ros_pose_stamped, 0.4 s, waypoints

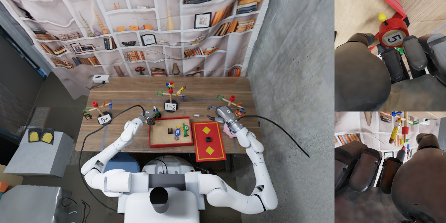R 460 -281 327, 39 65 -65, -86 1 -52, 32, tips -38 -144 234, -36 -183 233, -9 -140 134, 11 -142 126, 27 -153 114. L 498 88 130, -2 -17 -99, 100 -9 -1, 8, tips -34 159 223, -36 175 224, -13 148 138, 9 151 137, 24 157 120. Camera -110 -33 1416, 47 2 -88, 0 -100 -2
right_pose: {position: {x: 0.4605, y: -0.2812, z: 0.3271}, orientation: {x: -0.703, y: 0.574, z: 0.060, w: 0.416}}
right_gripper: {position: 0.0319}
right_thumb: {thumb_x: -0.0381, thumb_y: -0.1436, thumb_z: 0.2337}
right_index: {index_x: -0.0365, index_y: -0.1834, index_z: 0.2334}
right_middle: {middle_x: -0.0087, middle_y: -0.1402, middle_z: 0.1344}
right_ring: {ring_x: 0.0111, ring_y: -0.1422, ring_z: 0.1261}
right_little: {little_x: 0.0272, little_y: -0.1526, little_z: 0.1137}
left_pose: {position: {x: 0.4981, y: 0.0876, z: 0.1296}, orientation: {x: 0.735, y: 0.673, z: -0.064, w: 0.055}}
left_gripper: {position: 0.0082}
left_thumb: {thumb_x: -0.0342, thumb_y: 0.1594, thumb_z: 0.2226}
left_index: {index_x: -0.0356, index_y: 0.1751, index_z: 0.2236}
left_middle: {middle_x: -0.0131, middle_y: 0.1485, middle_z: 0.1384}
left_ring: {ring_x: 0.0090, ring_y: 0.1505, ring_z: 0.1372}
left_little: {little_x: 0.0240, little_y: 0.1573, little_z: 0.1195}

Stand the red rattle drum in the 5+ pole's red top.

right_pose: {position: {x: 0.4606, y: -0.2813, z: 0.3271}, orientation: {x: -0.702, y: 0.574, z: 0.060, w: 0.416}}
right_gripper: {position: 0.0341}
right_thumb: {thumb_x: -0.0377, thumb_y: -0.1443, thumb_z: 0.2335}
right_index: {index_x: -0.0364, index_y: -0.1833, index_z: 0.2334}
left_pose: {position: {x: 0.5618, y: 0.2097, z: 0.2198}, orientation: {x: 0.776, y: 0.616, z: 0.136, w: -0.008}}
left_gripper: {position: 0.0000}
left_index: {index_x: -0.0356, index_y: 0.1752, index_z: 0.2237}
